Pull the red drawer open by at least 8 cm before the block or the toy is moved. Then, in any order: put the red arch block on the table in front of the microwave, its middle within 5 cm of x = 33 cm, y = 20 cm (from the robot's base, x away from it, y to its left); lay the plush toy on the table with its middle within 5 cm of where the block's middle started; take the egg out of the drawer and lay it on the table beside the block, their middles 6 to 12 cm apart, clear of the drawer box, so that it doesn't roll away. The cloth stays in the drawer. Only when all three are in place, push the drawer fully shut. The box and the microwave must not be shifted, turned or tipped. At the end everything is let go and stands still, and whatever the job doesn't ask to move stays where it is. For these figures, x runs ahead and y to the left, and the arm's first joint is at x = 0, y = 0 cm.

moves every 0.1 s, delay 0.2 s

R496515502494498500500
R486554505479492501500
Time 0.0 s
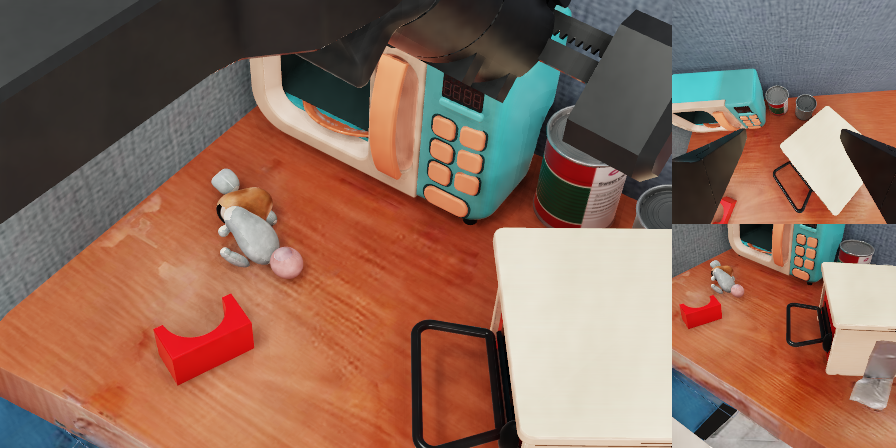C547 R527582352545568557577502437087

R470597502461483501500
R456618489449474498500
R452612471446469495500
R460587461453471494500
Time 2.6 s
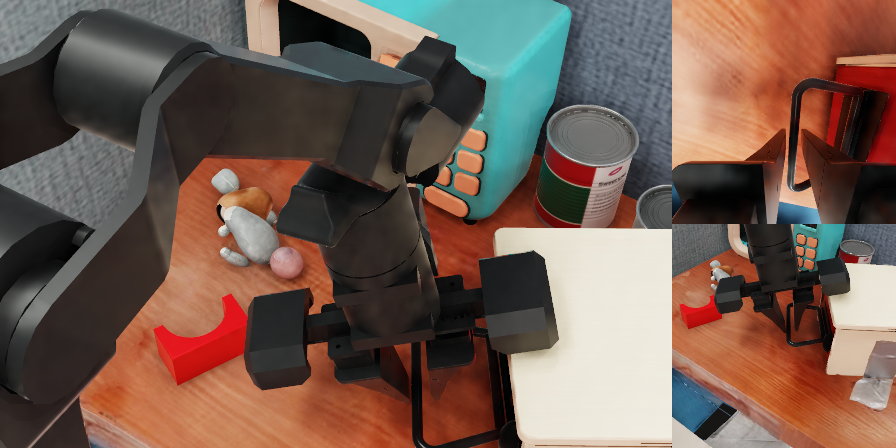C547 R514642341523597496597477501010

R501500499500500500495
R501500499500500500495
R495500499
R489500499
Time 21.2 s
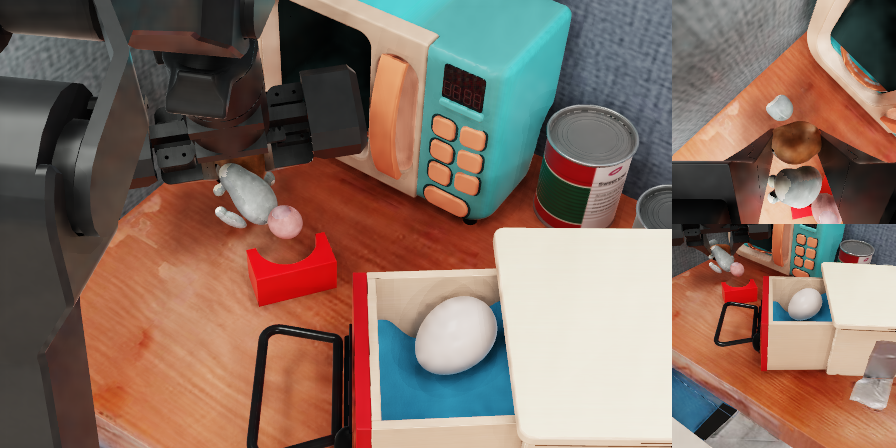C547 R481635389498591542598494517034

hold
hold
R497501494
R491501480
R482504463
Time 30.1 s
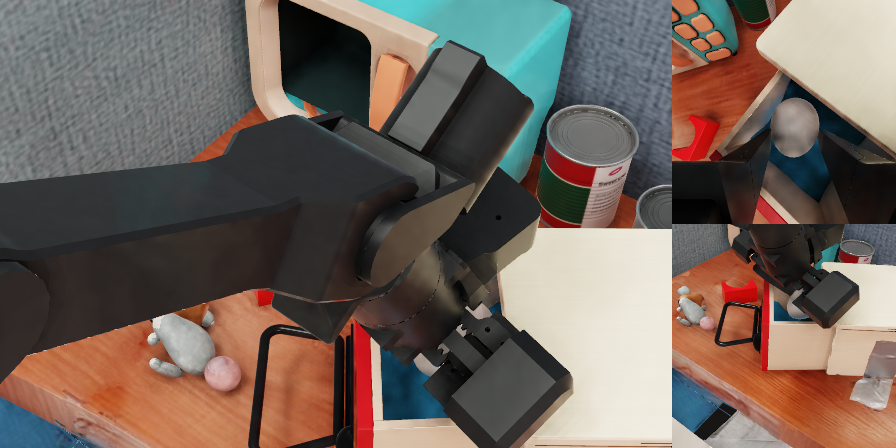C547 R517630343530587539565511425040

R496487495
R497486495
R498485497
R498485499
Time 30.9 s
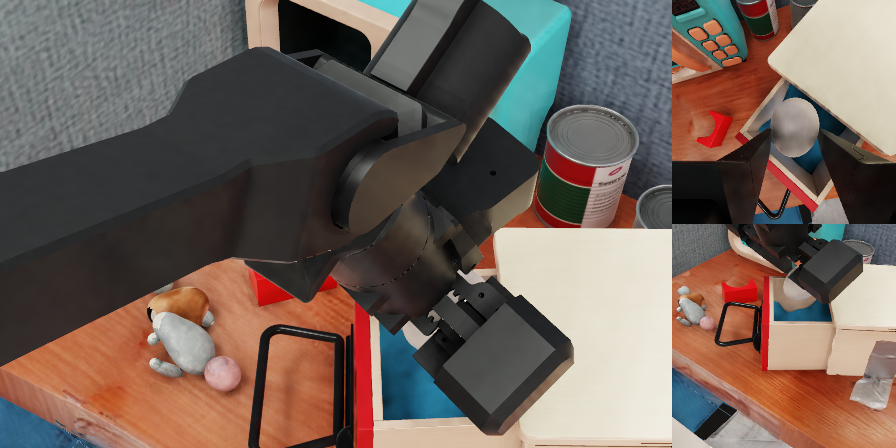C547 R515619340530587539565511425040

R495487505
R493490507
R492491509
R492491508
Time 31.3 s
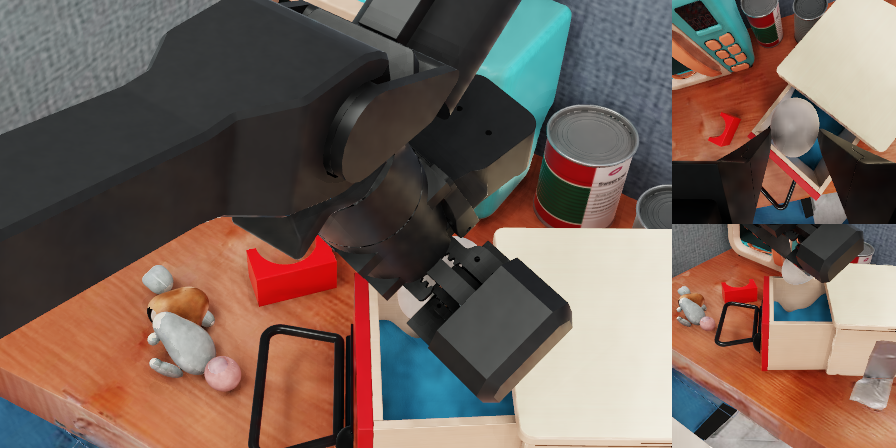C547 R514614342530587539566511425040

R496494505
R499498501
hold
hold
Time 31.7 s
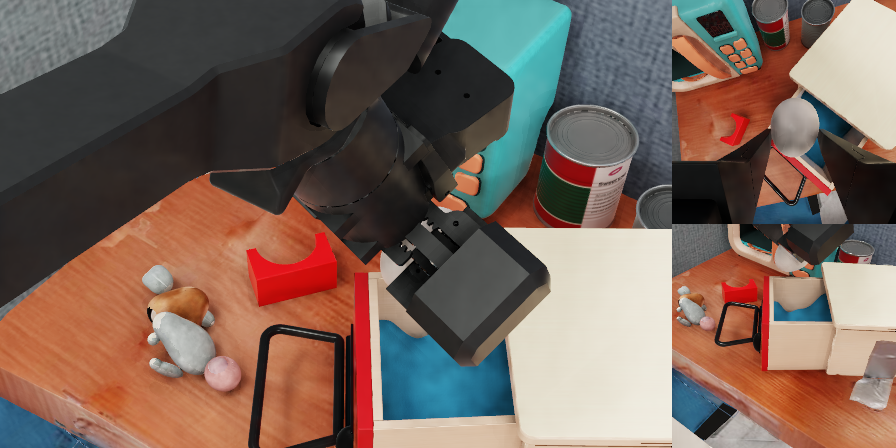C547 R511611345530587539565511425040

hold
R497503507500496500500
R488511526499485501500
R474522549498470502500
R459533564498459502500
R445539567500453501500
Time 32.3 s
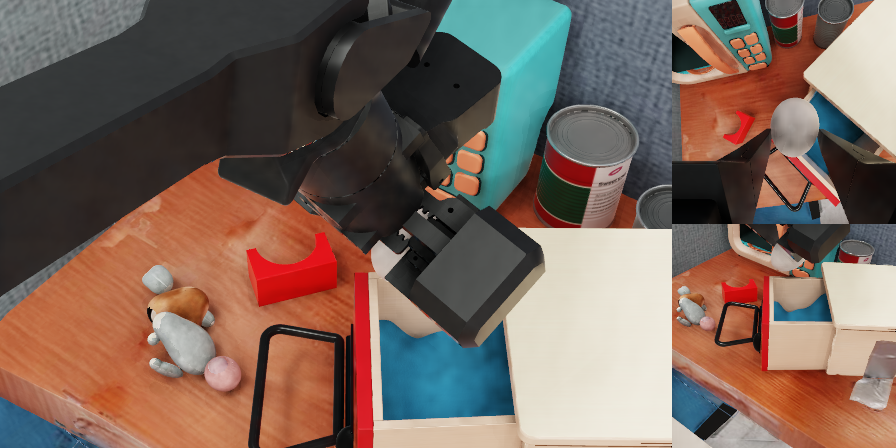C547 R509614351524588542575511434040

R436544562501452501500
R434543551502456501500
R443536535503465501500
R463523519503477501500
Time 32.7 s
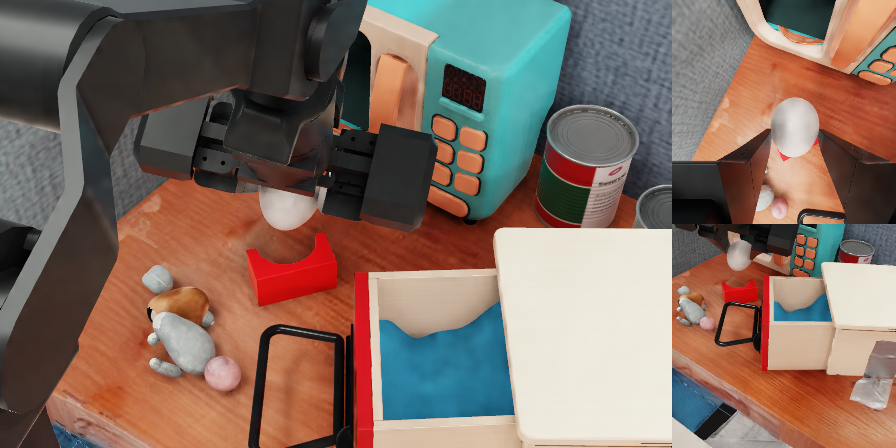C547 R485633380488588546599514499040

R485510507501490501500
R498503502
R499500501
hold
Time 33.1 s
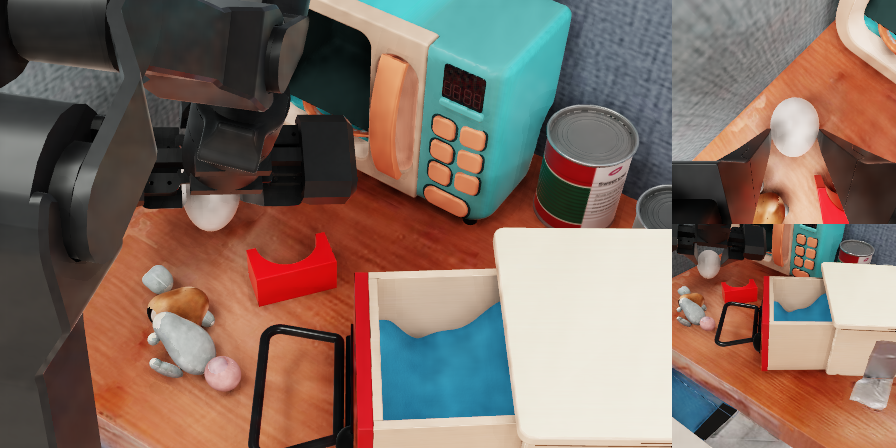C547 R476639385477586545597515519040

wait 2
R500506499
R499510500
R500512499
R500511499
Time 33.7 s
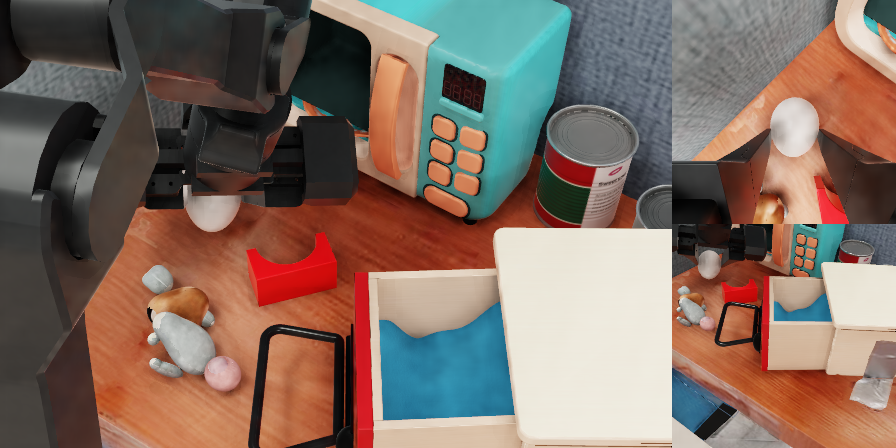C547 R476640385477586545597516519040

R500505500500500500526
R500502499500501500526
R500501499499500500516
hold
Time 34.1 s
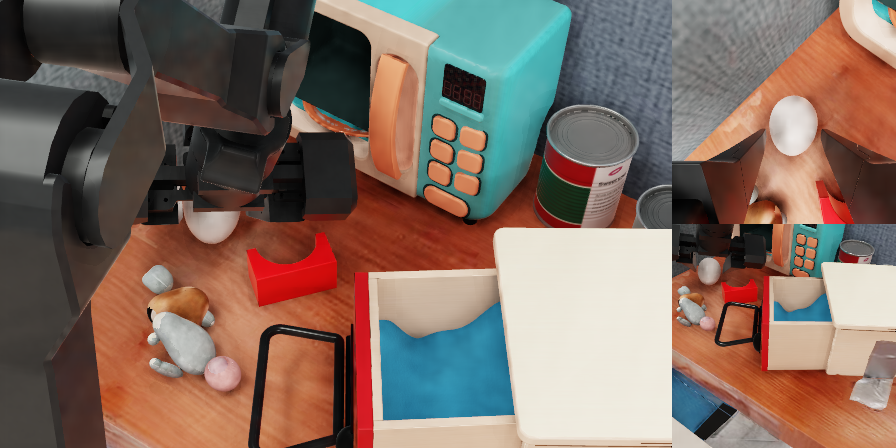C547 R476643385477586545597516519060

R501494497
R502491494
R503489492
R503489493
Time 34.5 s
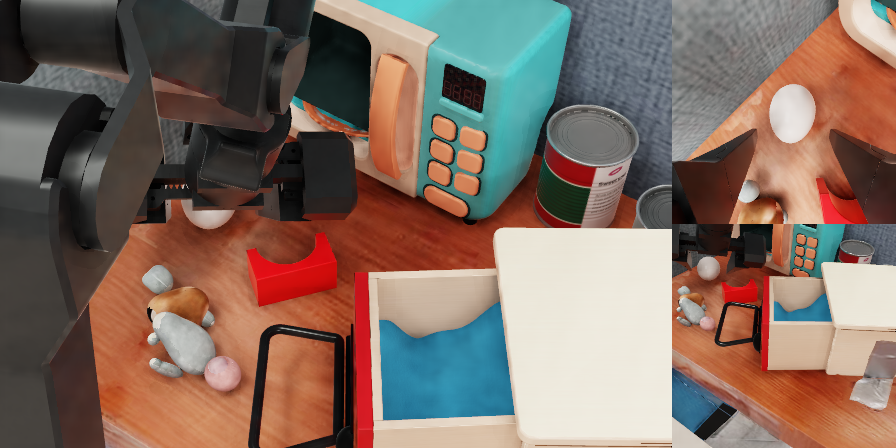C547 R476642384477587545597516518067

R503487494
R502488495
R502487495
R501486497
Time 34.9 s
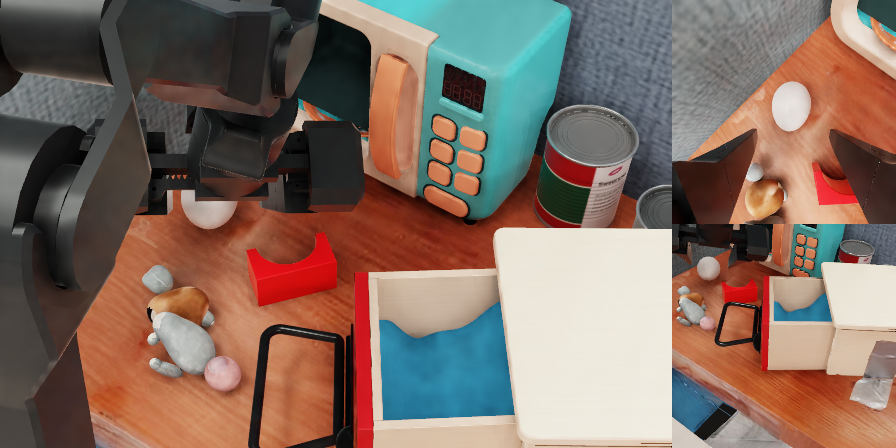C547 R477637381477587545597516518067

R501486498500500500460
R500487499500500500460
R500492500500500500460
R500498500500500500470
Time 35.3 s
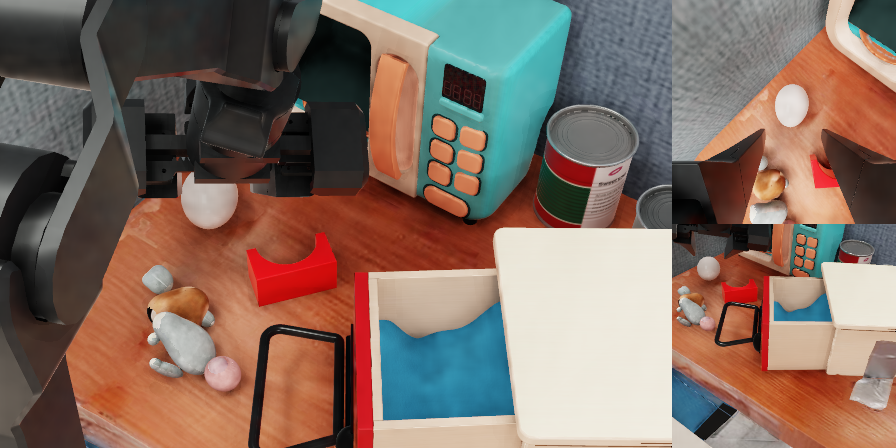C547 R478632380477587545597516518041

R500500500500500500492
hold
hold
hold
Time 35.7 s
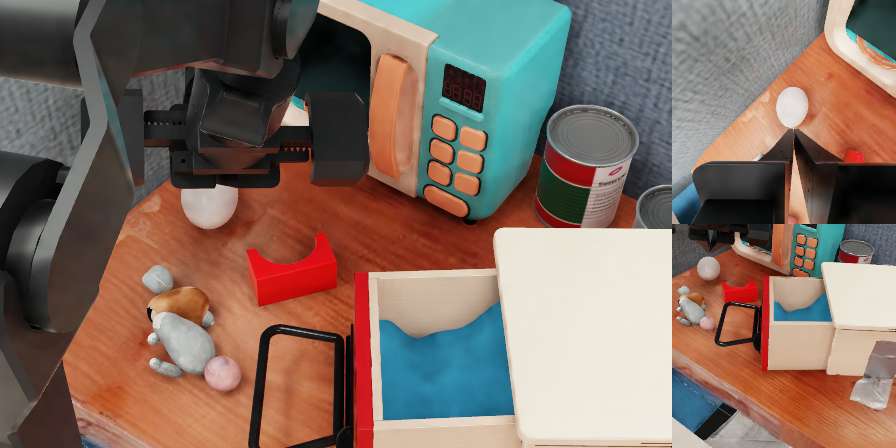C547 R478630381477587545597516518001

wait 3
R500502495498501499499
R499508481492503496499
R501515462484506491499
R504518445479508486499
R508516435477509483499
R512512433477507481499
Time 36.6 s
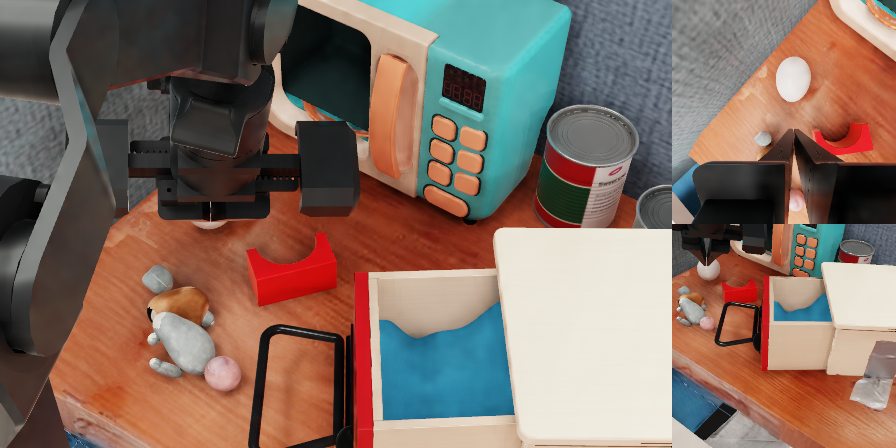C547 R477634370486594532599510512001

R514505438479505481499
R513500450484503483499
R510498469491502489499
R505499488497501495499
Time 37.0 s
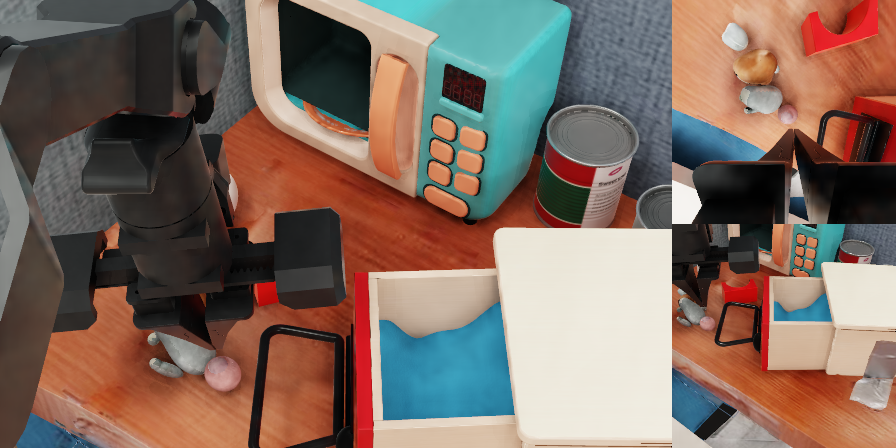C547 R481636345512599502599488505001

R501500498
hold
hold
hold
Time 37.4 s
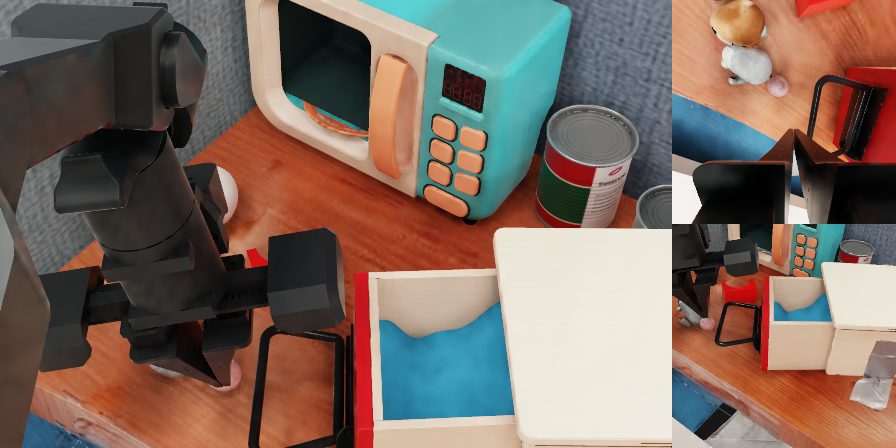C547 R482636339519598497598482505001

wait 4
R501506500
R502511501
R503513501
R505512501
R508510501
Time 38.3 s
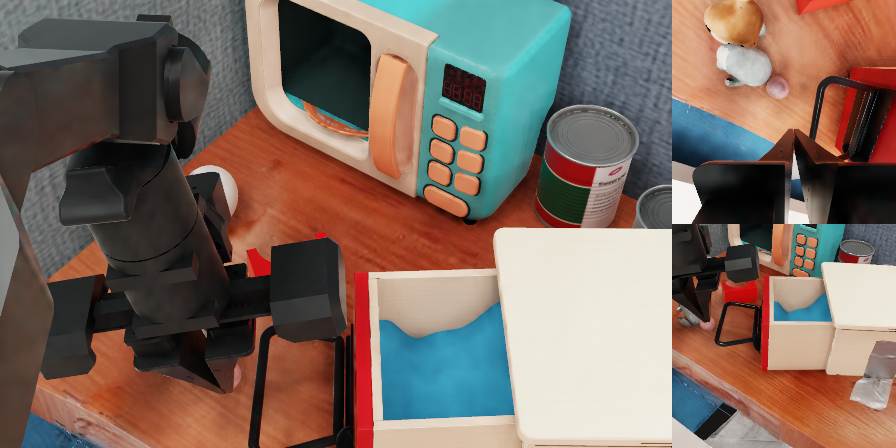C547 R482638339519598497598481504001

R511507501
R513503501
R514501501
R514501501
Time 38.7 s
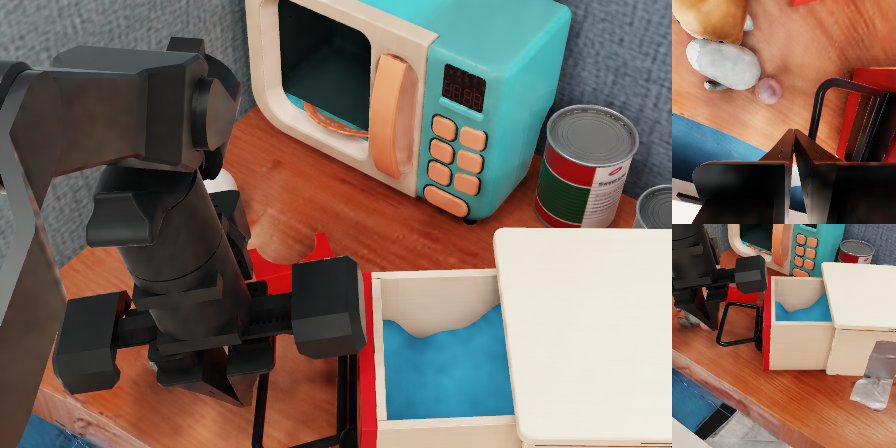C547 R486642340518598497598482504001

R514501501
R514499502
R515499502
R514500502
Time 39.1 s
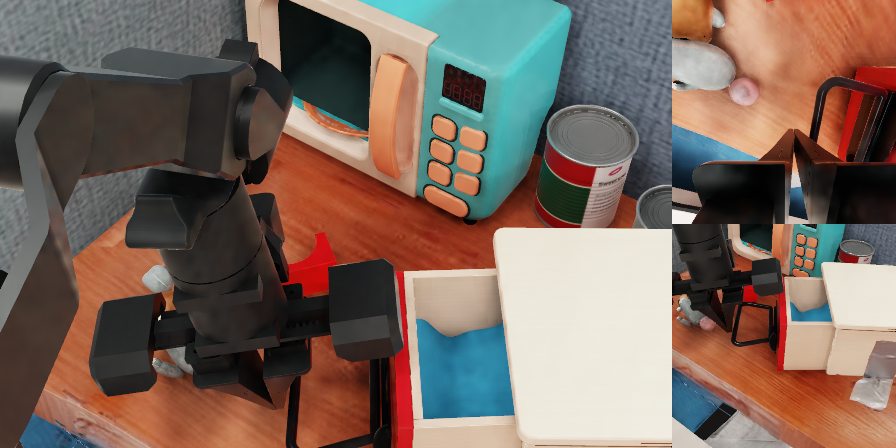C547 R492642340518598497598482504001

R515499502
R515500501
R515499502
R514499502
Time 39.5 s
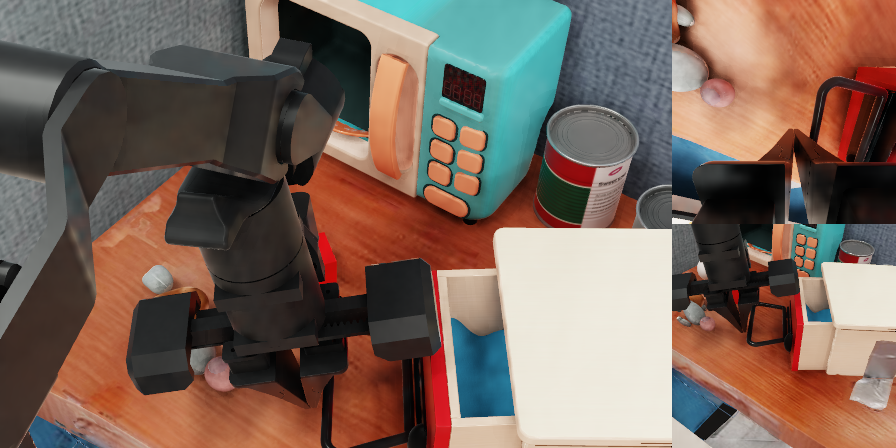C547 R497642340518598497598483504001

R513500501
R514500501
R514500502
R515500502
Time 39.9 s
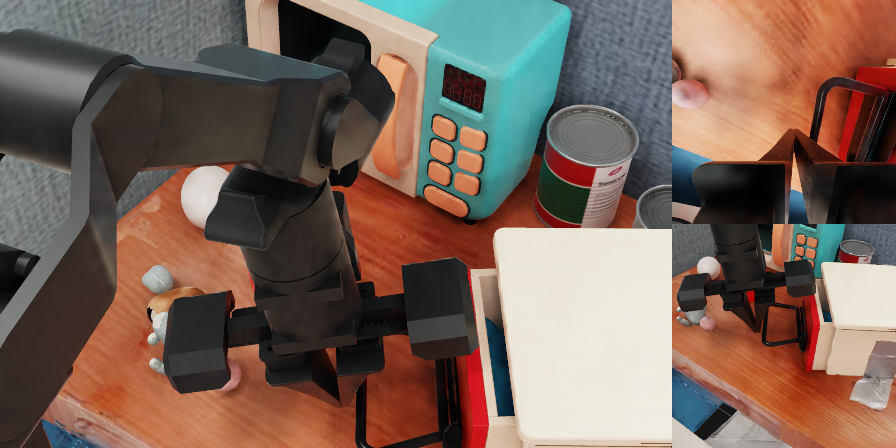C547 R502642340517598497598483504001

R515500501
R512500501
R511499502
R508500501
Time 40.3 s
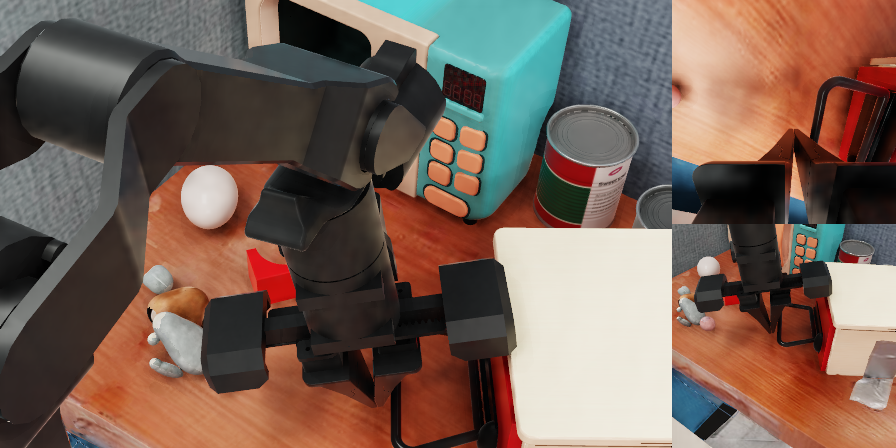C547 R507642340517599497598483504001

R507500501
R507500501
R508500501
R505499501
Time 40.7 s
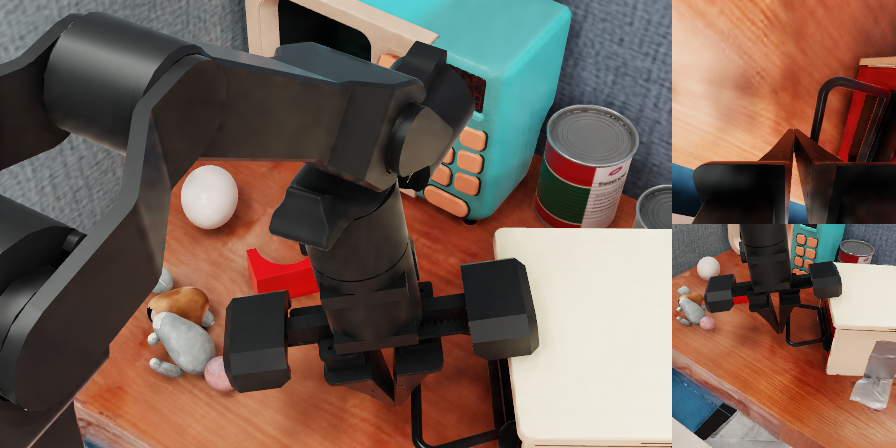C547 R510643340516599497599484504001

R503500501
R499497501
R494495499
R495496500
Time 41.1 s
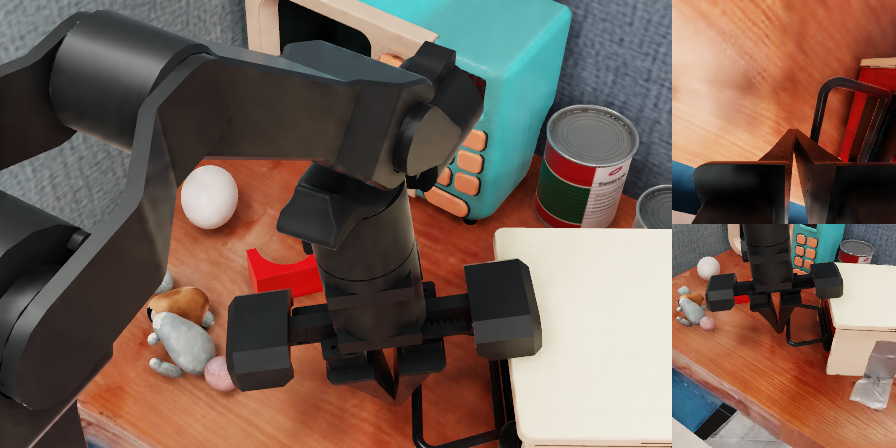C547 R510643340515599497599485505001

R494494500
R493492500
R494488500
R497487501
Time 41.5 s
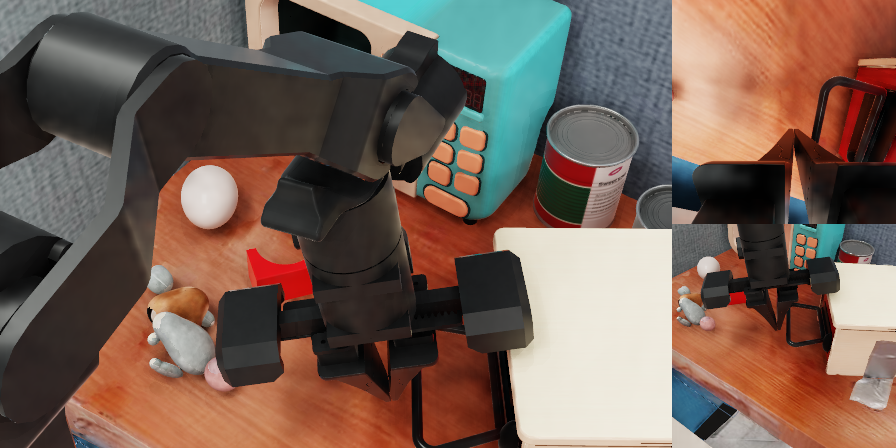C547 R509640340517599497598483505001

R498486500
R499486500
R499486500500500500540
R499486501500500500540
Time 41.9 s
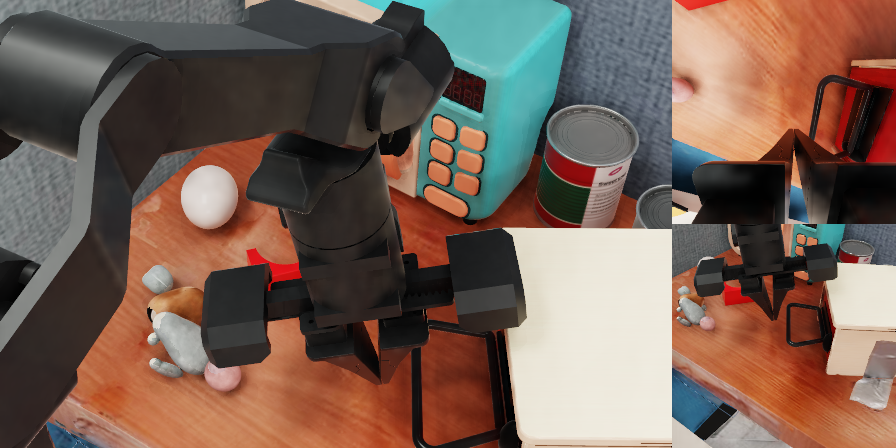C547 R507635340517599497598483505001

R499492501500500500540
R500497500500500500529
R501500500500500500512
R500500500500500500505
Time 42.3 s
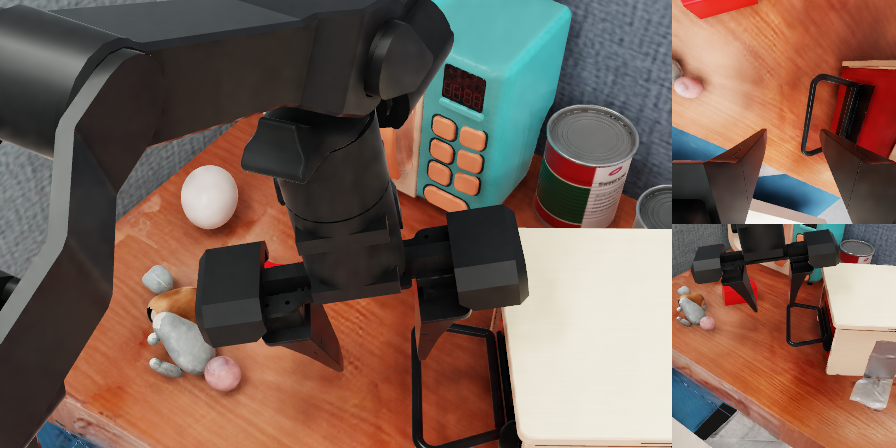C547 R507631340517599497598483505052

hold
hold
hold
hold
